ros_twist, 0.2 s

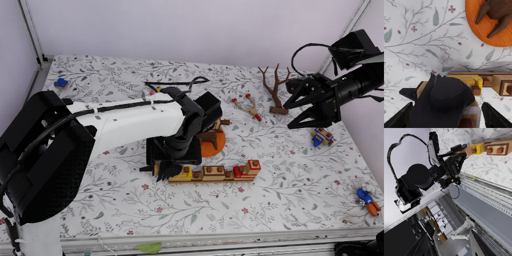R 236 -111 304, -23 86 -45, -28 -51 -82, 53. L 247 132 104, 21 0 -98, 0 -100 0, 85. Camera -122 206 699, 62 -18 -77, -10 -98 15

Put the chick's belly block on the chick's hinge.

right_twist: {linear: {x: 0.069, y: -0.026, z: -0.053}, angular: {x: -0.17, y: -0.28, z: -0.02}}
right_gripper: {position: 0.054}
left_twist: {linear: {x: 0.024, y: 0.007, z: 0.083}, angular: {x: 0.01, y: 0.01, z: -0.01}}
left_gripper: {position: 0.085}
